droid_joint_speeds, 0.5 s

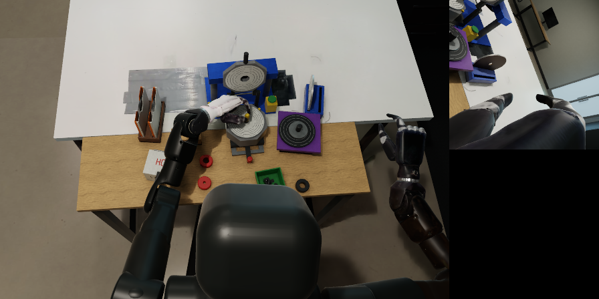R joints -17 -67 26 -13 0 19 -36, 492 -381 256, 85 45 -26, 42 -31 85, 28, tips -19 83 182, -20 130 191, -27 87 128, -44 92 126, -64 97 121. L joints -52 7 -7 26 38 3 -47, 558 -13 120, -14 -69 -71, 92 -36 17, 15, tips -2 107 162, -4 148 168, 13 111 115, 30 104 112, 46 110 111. Camera -16 42 1180, 40 1 -92, 5 -100 1

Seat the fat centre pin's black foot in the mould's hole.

[0.00, 0.00, 0.00, 0.00, 0.00, 0.00, 0.00, 0.67, 0.000, 0.000, 0.000, 0.000, 0.000, 0.000, 0.000, 0.000, 0.000, 0.000, 0.000, 0.000, 0.000, 0.000, 0.000, 0.02, 0.00, -0.01, 0.05, 0.00, -0.05, 0.05, 1.00, 0.000, 0.000, 0.000, 0.000, 0.000, 0.000, 0.000, 0.000, 0.000, 0.000, 0.000, 0.000, 0.000, 0.000, 0.000]
